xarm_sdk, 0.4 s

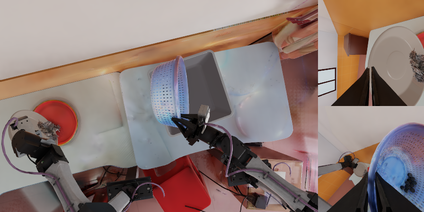R 331 71 382, 57 82 -9, 64 -51 -57, 12. L 311 676 237, 15 84 -52, 23 -54 -81, 3. Camera 395 166 1109, -2 -6 -100, -12 -99 6
right.set_servo_cartesian([330.6, 71.2, 382.5, -98.8, -54.6, -27.6])
right.set_gripper_position(115)
left.set_servo_cartesian([311.3, 675.7, 237.2, -122.5, -15.7, -0.1])
left.set_gripper_position(32)

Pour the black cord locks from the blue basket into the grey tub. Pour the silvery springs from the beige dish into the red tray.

right.set_servo_cartesian([322.7, -12.8, 409.2, -65.4, -39.9, -51.0])
right.set_gripper_position(0)
left.set_servo_cartesian([339.3, 625.1, 272.7, -100.0, -11.2, -2.3])
left.set_gripper_position(0)
